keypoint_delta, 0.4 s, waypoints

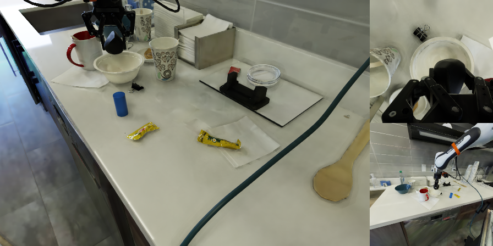R -208 276 702, -3 100 -1, -99 -3 -11, 53. Camera 387, -1 63 78, 100 1 0

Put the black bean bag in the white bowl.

R499518515465499496545502506
